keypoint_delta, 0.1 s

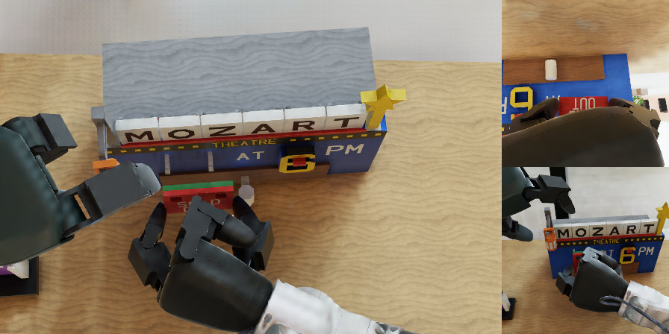R -46 714 184, -12 53 84, -99 -7 -10, 59, tips -29 43 126, -31 112 125, -58 39 54. L -104 573 162, 52 79 33, 83 -56 5, 71, tips 18 36 127, 19 115 127, 46 35 50. Camera 880, 0 95 31, 100 0 0

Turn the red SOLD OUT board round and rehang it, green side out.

R542427500418552457446511444i500500500 L489485531545441446571488438t500500500i500500500
